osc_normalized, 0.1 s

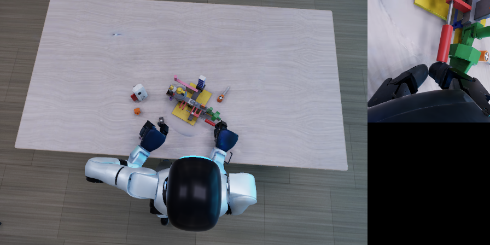R 231 -119 32, 52 21 -83, 85 -24 47, 0, tips -14 87 123, -12 93 121, -51 51 54. L 218 160 85, 70 22 -68, 46 -86 19, 42, tips 5 57 128, 6 109 134, 43 43 56. Camera 31 27 996, 23 1 -97, 3 -100 0

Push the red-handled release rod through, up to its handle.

[0.000, 0.000, 0.000, 0.000, 0.000, 0.000, 1.00, 0.000, 0.000, 0.000, 0.000, 0.000, 0.000, 0.000, 0.000, 0.000, -0.009, -0.049, -0.047, 0.050, -0.034, -0.055, 0.17, 0.000, 0.000, 0.000, 0.000, 0.000, 0.000, 0.000, 0.000, 0.000]
